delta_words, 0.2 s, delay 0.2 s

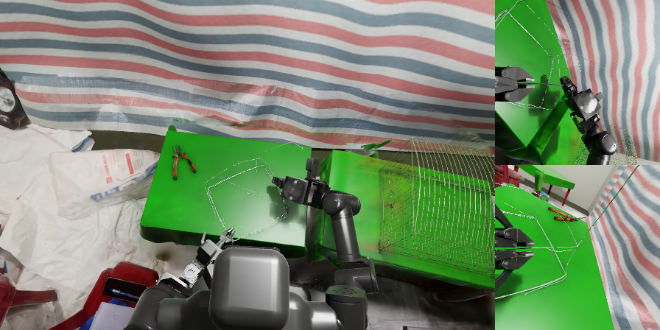R 127 1237 513, -73 49 49, 65 71 27, 6. L -51 1126 268, 59 30 75, 77 7 -63, 2. Camera 1340, 1 90 43, 100 -1 0

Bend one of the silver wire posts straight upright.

R left 1 down 1 near 1 tipaway 0 close 5 L left 22 up 5 away 3 cw 1 tipright 8 open 39
